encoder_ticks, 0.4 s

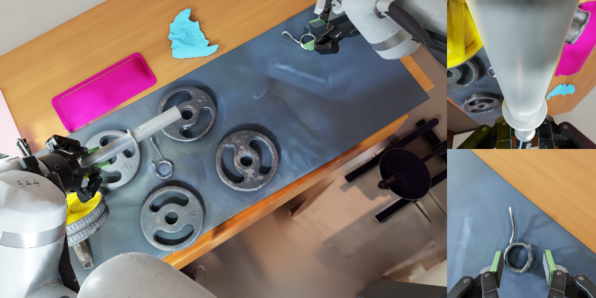R joints -9 47 1 -94 62 151 -104, 747 -367 27, 44 38 -82, 68 -73 2, 58. L joints 139 -43 -125 -99 -75 110 -44, 694 229 171, 18 -52 -84, 98 1 20, 28. Camera 390 119 1005, 22 -14 -97, -53 -85 0
1945,2587,2056,979,2748,3768,864,58,3627,1561,624,925,1190,3299,1551,28

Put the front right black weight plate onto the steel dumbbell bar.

1944,2518,2030,975,2641,3634,867,84,3627,1561,624,925,1190,3299,1551,0
